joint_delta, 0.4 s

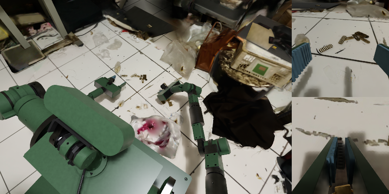R joints 154 -106 -137 -27 63 63 -53, 578 131 28, 11 56 -82, 98 -19 0, 10. L joints -63 -89 102 -128 20 36 -15, 464 395 92, 92 -1 -39, -1 -100 -2, 86. Camera 8 -137 974, 43 30 -85, 57 -82 0

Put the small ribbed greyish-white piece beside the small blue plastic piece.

R508509499461491525534497
